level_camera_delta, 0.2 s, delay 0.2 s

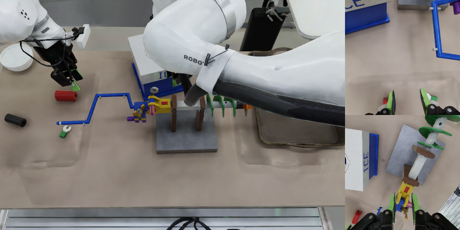R 13 597 465, 1 100 3, 45 2 -89, 29. L -281 722 539, 32 93 -18, 6 -21 -98, 43. Camera 858, 1 86 51, 100 -2 0

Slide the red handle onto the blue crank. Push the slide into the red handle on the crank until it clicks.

R592510544499510500501 L429548529527513535499
